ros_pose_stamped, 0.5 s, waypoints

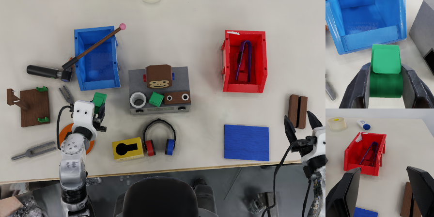R 258 -328 182, 95 16 -26, 17 -99 -2, 52. L 335 179 62, 84 -21 -50, -24 -97 2, 30. Camera 89 -1 922, 26 0 -97, -2 -100 0
right_pose: {position: {x: 0.2580, y: -0.3281, z: 0.1819}, orientation: {x: -0.792, y: -0.061, z: -0.604, w: 0.057}}
right_gripper: {position: 0.0517}
left_pose: {position: {x: 0.3351, y: 0.1787, z: 0.0621}, orientation: {x: 0.860, y: -0.098, z: 0.496, w: 0.067}}
left_gripper: {position: 0.0300}

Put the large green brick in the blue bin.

right_pose: {position: {x: 0.2581, y: -0.3281, z: 0.1819}, orientation: {x: -0.792, y: -0.060, z: -0.604, w: 0.057}}
right_gripper: {position: 0.0522}
left_pose: {position: {x: 0.4041, y: 0.1784, z: 0.0831}, orientation: {x: 0.867, y: 0.184, z: 0.452, w: 0.099}}
left_gripper: {position: 0.0171}
